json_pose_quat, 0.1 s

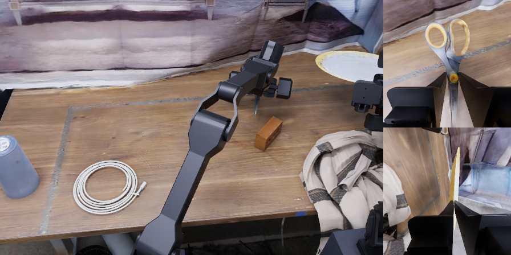R 320 -328 235, 87 -21 -44, 43 -10 90, 1. L 543 -112 73, 66 -23 -71, -34 -94 -1, 18. Camera -317 214 768, 71 -9 -70, -12 -99 0
{"right": {"position": [0.320, -0.328, 0.235], "rotation": [0.416, 0.666, 0.525, 0.329], "gripper": 0.001}, "left": {"position": [0.543, -0.112, 0.073], "rotation": [0.061, 0.911, -0.160, 0.375], "gripper": 0.018}}

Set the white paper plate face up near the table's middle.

{"right": {"gripper": 0.000}, "left": {"position": [0.543, -0.119, 0.071], "rotation": [0.065, 0.910, -0.152, 0.381], "gripper": 0.000}}
